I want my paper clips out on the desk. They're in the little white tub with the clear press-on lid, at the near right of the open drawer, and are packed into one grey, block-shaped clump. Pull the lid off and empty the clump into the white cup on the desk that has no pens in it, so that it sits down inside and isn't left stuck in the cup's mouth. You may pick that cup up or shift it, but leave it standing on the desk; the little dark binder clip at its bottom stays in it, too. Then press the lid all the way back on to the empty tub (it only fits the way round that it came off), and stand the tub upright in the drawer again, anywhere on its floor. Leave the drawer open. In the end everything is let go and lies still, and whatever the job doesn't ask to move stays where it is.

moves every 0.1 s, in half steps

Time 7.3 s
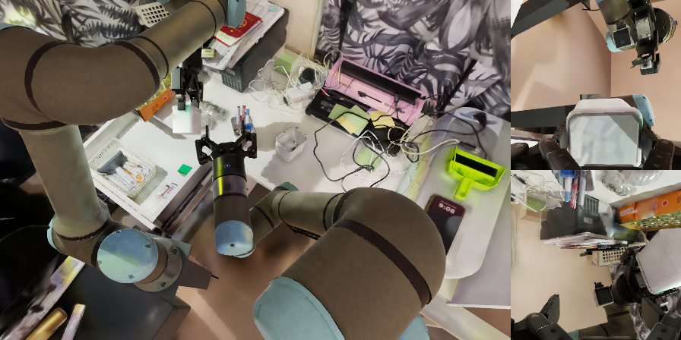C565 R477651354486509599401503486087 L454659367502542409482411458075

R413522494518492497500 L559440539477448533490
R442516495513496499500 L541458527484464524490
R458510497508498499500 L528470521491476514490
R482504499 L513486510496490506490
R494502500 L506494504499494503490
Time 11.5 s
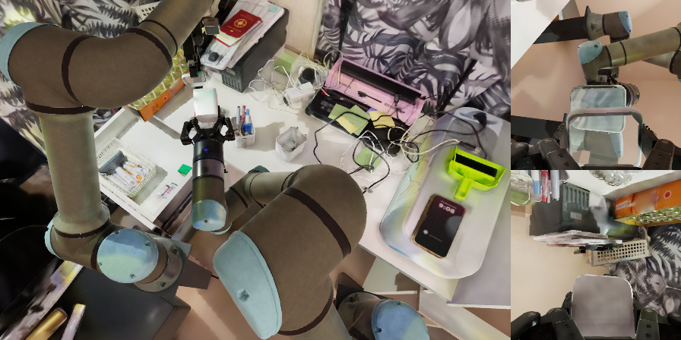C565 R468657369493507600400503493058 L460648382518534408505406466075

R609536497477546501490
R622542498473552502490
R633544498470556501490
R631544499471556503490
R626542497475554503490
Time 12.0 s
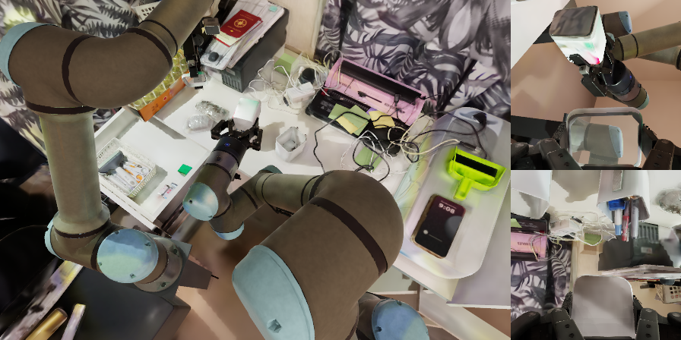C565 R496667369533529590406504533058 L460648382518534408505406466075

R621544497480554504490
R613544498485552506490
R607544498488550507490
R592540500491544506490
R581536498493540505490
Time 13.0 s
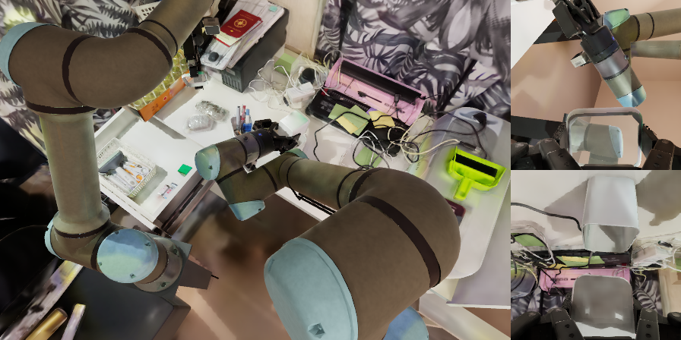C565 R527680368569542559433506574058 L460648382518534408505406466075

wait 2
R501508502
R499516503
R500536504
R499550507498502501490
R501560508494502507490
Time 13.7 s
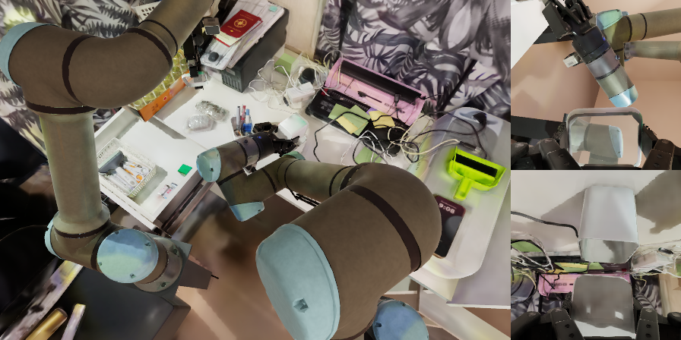C565 R527686369569543558434506575058 L460648382518534408505406466075

R501562508490502513490
R503550507484502519490
R505540507479502523490
R505526507474500528490
R504520505473500530490
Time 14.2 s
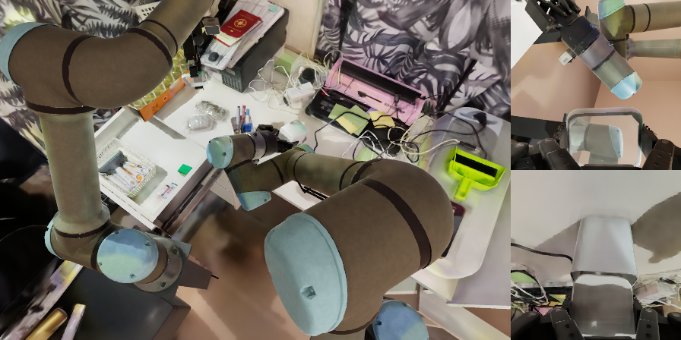C565 R528696370561562549434506574058 L460648382518534408505406466075

R503514503472500533490
R503512503472500533490
R501510502472500533490
R498510501472500533490
R495506498472500533490
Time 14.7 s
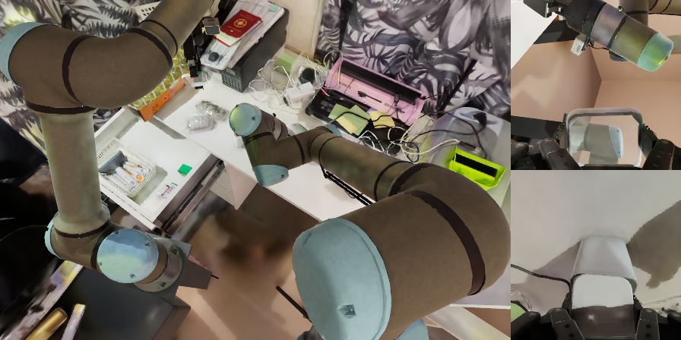C565 R528699371542585533432505573058 L460648382518534408505406466075

R494504496472500533490
R493500494472500533490
R493496494472500533490
R491490493472500533490
R491484493472500533490
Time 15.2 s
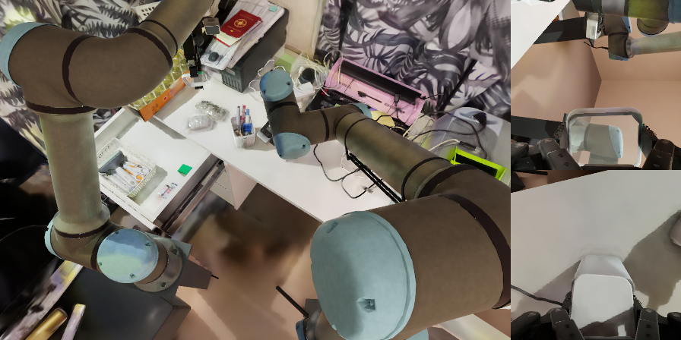C565 R527698369517598512431504572058 L460648382518534408505406466075

R491480493471500535490
R493480494471500535490
R495482498472500533490
R498484501473500530490
R500478500479500523490
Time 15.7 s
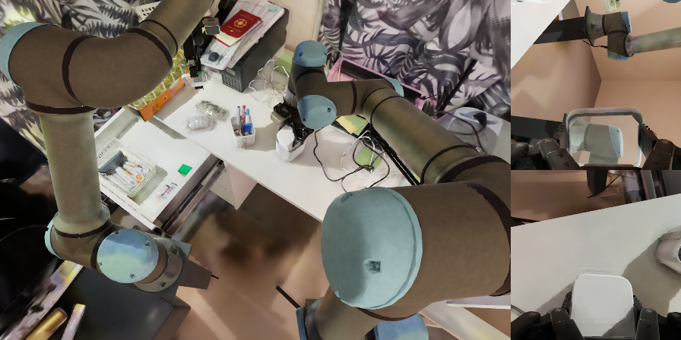C565 R526694368492599490430502572058 L460648382518534408505406466075

R500468500485500517490
R491452493500500500490
R485438489511500489490
R468434480527496476490
R458438480535492473490
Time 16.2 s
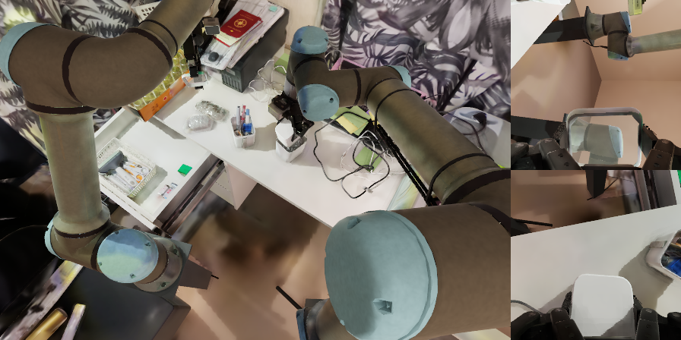C565 R522682366497600496430500571058 L460648382518534408505406466075

R440448485546486471490
R434456492550480474490
R426464499556474478490
R423468503556470480490
R421470506557468481490
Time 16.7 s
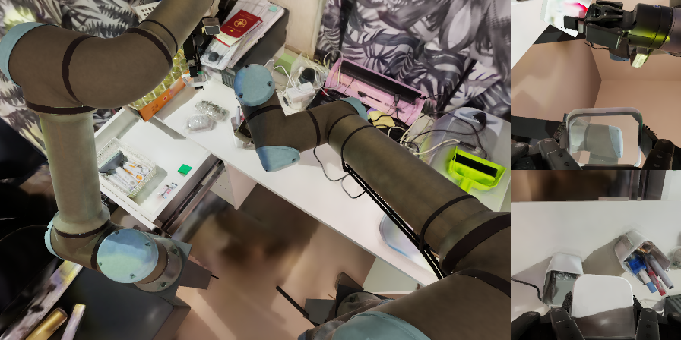C565 R506673366512591539417488554058 L460648382518534408505406466075

R421470506556468480490
R421470506555468482490
R422472505555470480490
R422472503555470480490
R420474504556470480490
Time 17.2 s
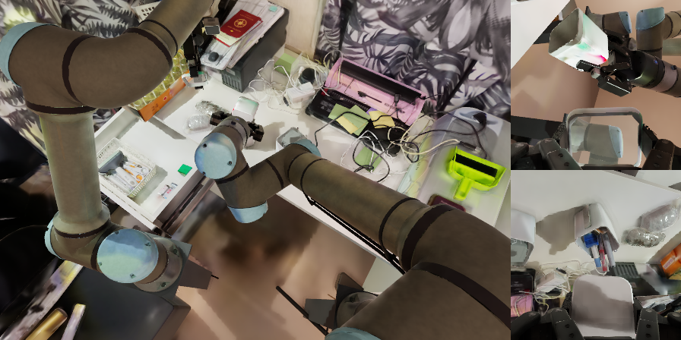C565 R488665368510562578405483525058 L460648382518534408505406466075

R420474504556468480490
R420474504556468480490
R422472503555468480490
R419470502557468481490
R428474503551472482490
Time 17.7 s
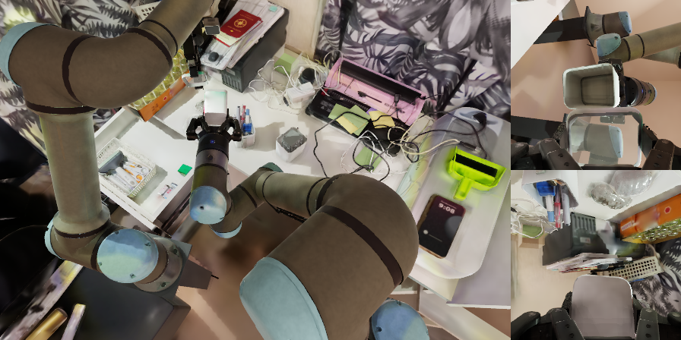C565 R470657369493521598400494494058 L460648382518534408505406466075

R434480501545474484490
R453486502530482488490
R466490501520488492490
R483496500509494496490
R491500499
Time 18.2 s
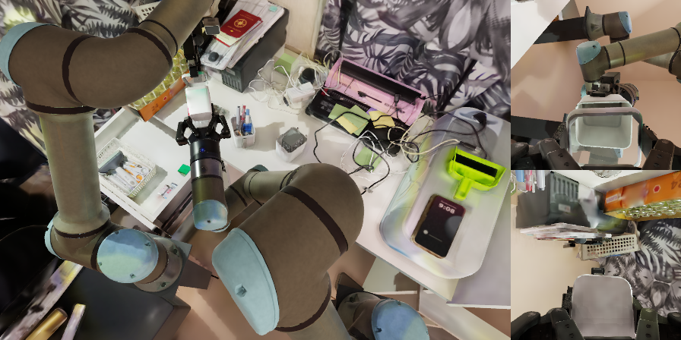C565 R461654369483502599402504483058 L460648382518534408505406466075

R497502499
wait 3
L500502494
L502502488
L504506479
L507506474
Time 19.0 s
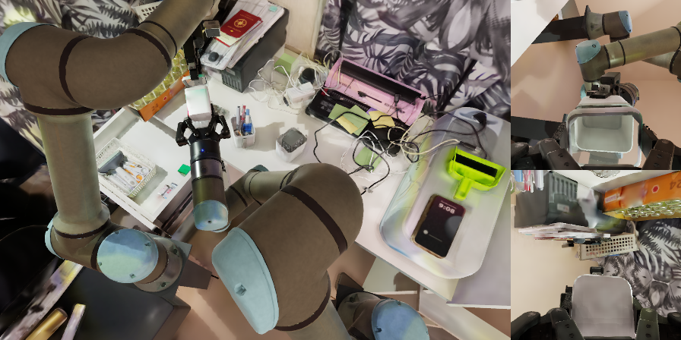C565 R461654369483502598402504482058 L461649380517534408505406466075

L507508469497500499490
L507506469
L505506474
L503504480
L503504486
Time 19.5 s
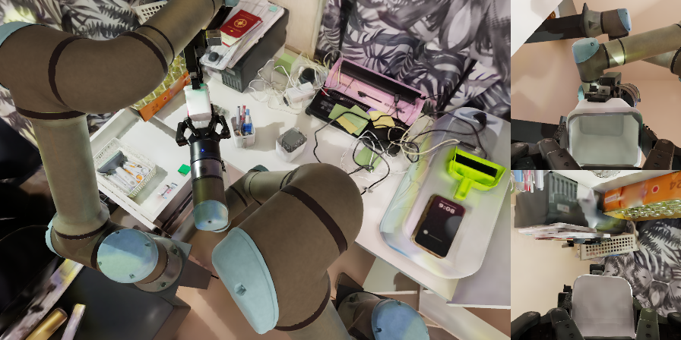C565 R461655369483502598402504482058 L462651374518533407504406467075

L503502486
L503500490
L501500493
L502498495
L502498495
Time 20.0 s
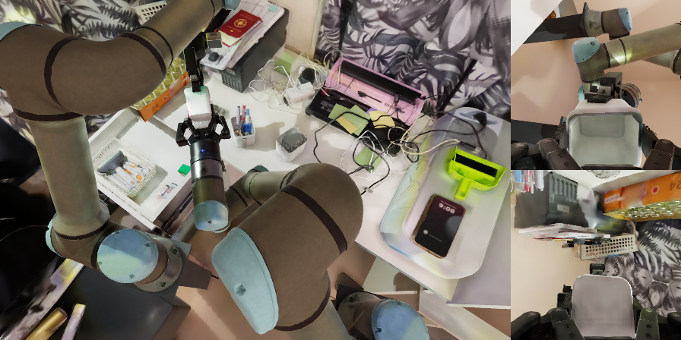C565 R461655369482502598402504482058 L462651373518533407504406467075

L501498497
L501498497
L501498497
L501498497
L501498497
L501498497
L501498497
L501498497
L501498497
L501498497
L501498497
R499498503500500500529 L501498497
R499500503500500500529 L501498497
R499498503500500500529 L501498497
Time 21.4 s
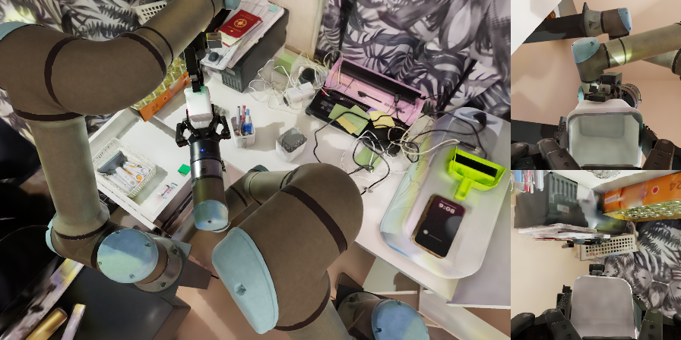C565 R461655369482502598402504482071 L462651372518533407504406467075

R500498500500502500522
R503498490500502500509 L500496504
R503498481 L497494510
R508498460 L491498521505498502490
R510496444 L483506528506496504490
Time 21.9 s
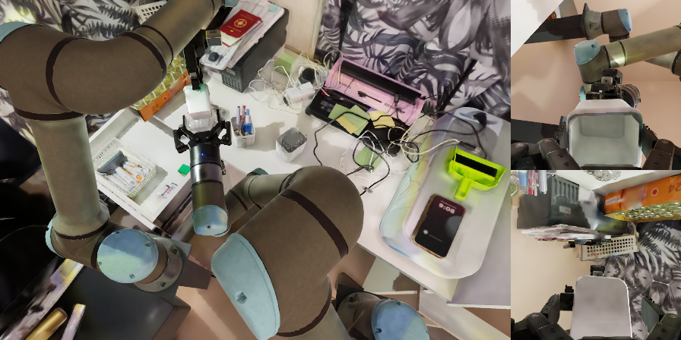C565 R462655364483502599402504483087 L461650374518534408505406466075

R513496424 L469530530517492510490
R513496415 L456550524525488514490
R515496419 L440582511538482519490
R514496428 L432596502544478523490
R510498449 L428608497547476526490
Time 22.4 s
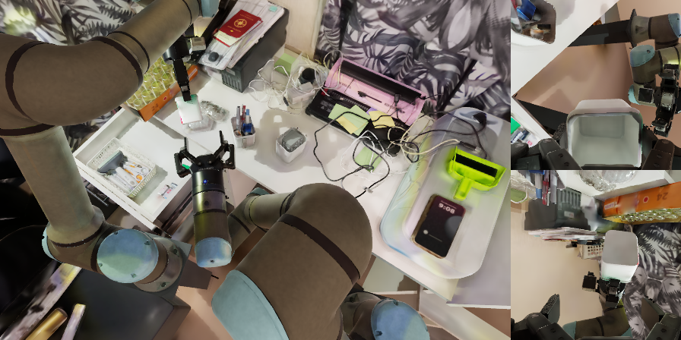C565 R465654347483502599402504483087 L450666378522559422523419445075

R505498464 L426608497547476526490
R502498484 L426610497547476526490
R501496493 L423610496548476528490
L423608496548476528490
L424608498547476526490
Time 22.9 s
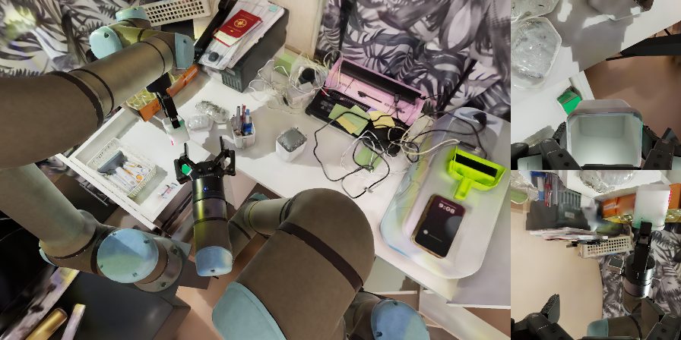C565 R465654344483502599402504483087 L433692377518587455550452427075

L424606498549476526490
L424608498549476526490
L428606499546476524490
L433608499542478524490
L447606497532482520490
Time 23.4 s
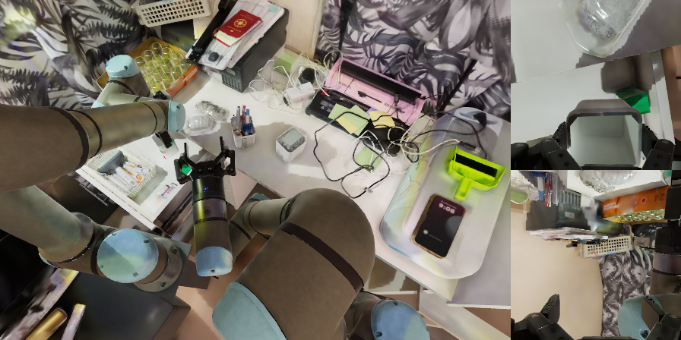C565 R466654344483502599401504483087 L417717377505600492569491428075

L461606499523488514490
L480596499511494506490
L491588499505498502490
L497570499
L499556498
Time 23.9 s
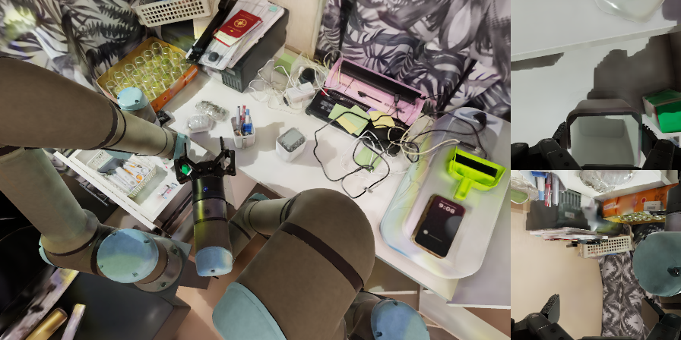C565 R466654344483502599401504483087 L413737377500600500572500430075

L499536498
L500526500
L498516501
L498512501
L498506501
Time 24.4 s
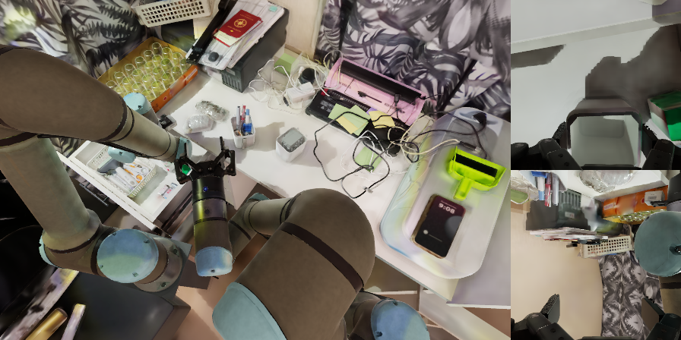C565 R466654344483502599401504483087 L413741376500600500572500430075

hold
hold
hold
L500500500500500500514
L500500500500500500513
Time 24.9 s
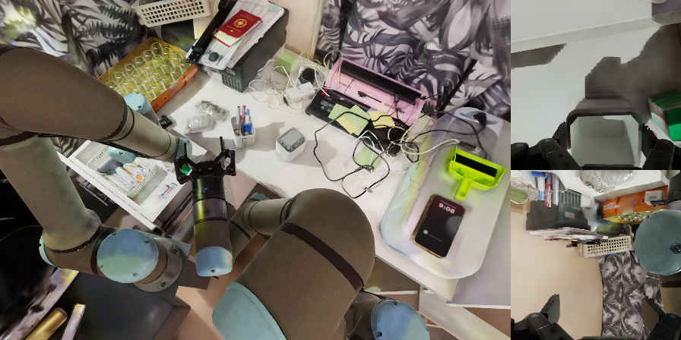C565 R466654344483502599401504483087 L413742376500600500572500430077

L500500500500500500513
L500500500500500500508
L500488500
L500476500
L501446502
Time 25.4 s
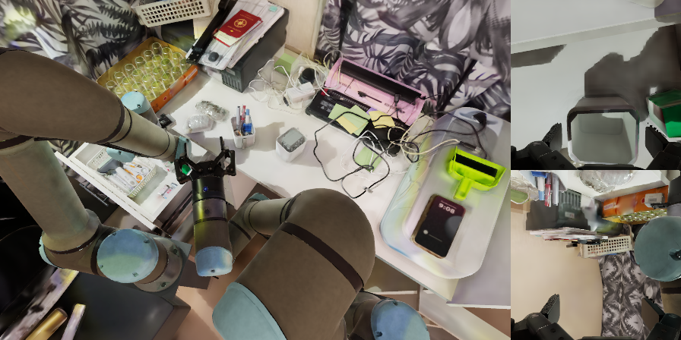C565 R466654344483502599401504483087 L413739376500600499572499430088

L501426502
L501400504
L501390502
L501392504
L501404502
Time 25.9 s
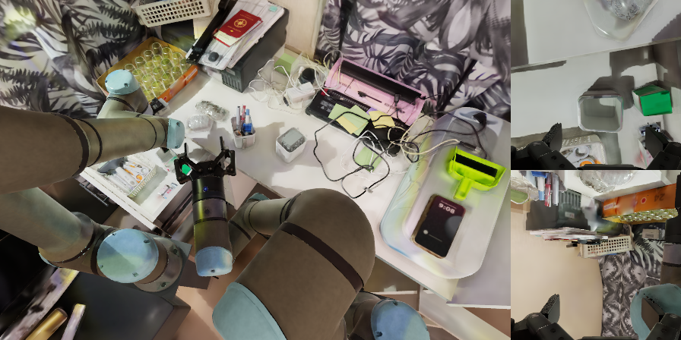C565 R466654344483502599401504483087 L413717376500600499572499430088

L501432502
L501452502
L501478502
L501490502
hold
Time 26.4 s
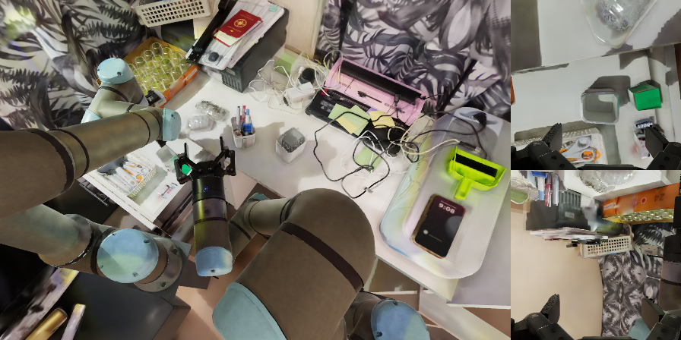C565 R466654344483502599401504483087 L413709376500600499572499430088

hold
hold
hold
hold
hold
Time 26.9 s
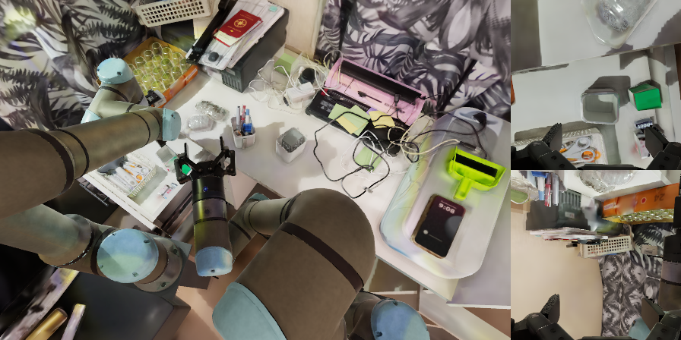C565 R466654344483502599401504483087 L413709376500600500572500430088

hold
hold
hold
hold
hold
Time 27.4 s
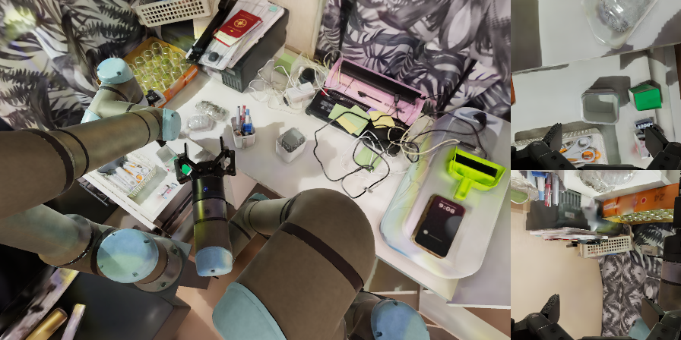C565 R466654344483502599401504483087 L413709376500600500572500430088

done
